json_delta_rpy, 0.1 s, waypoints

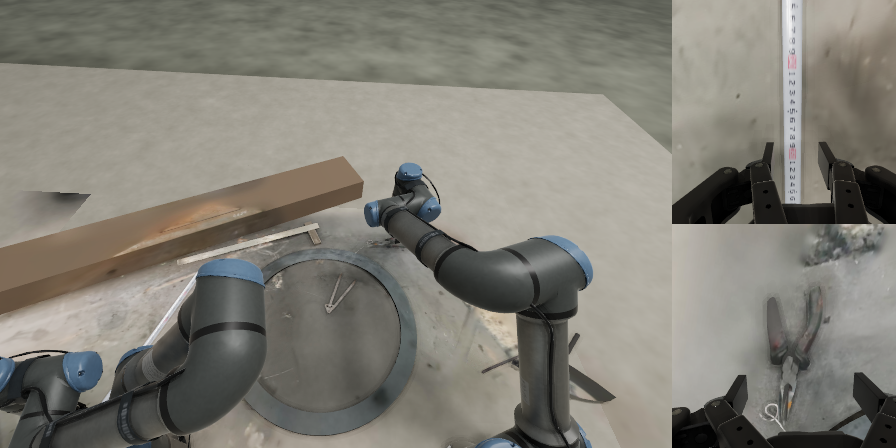R 722 -245 72, 1 0 -100, -95 -30 -1, 87. L 84 589 51, 0 0 -100, -26 -97 0, 41. Camera -44 -27 977, 66 0 -75, 4 -100 3

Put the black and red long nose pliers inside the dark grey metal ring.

{"right": {"position": {"x": 4.2, "y": 4.6, "z": -14.4}, "rotation": {"roll": 0.0, "pitch": 0.4, "yaw": -0.9}}, "left": {"position": {"x": -0.1, "y": 0.0, "z": 0.0}, "rotation": {"roll": -0.1, "pitch": 0.0, "yaw": -0.3}}}
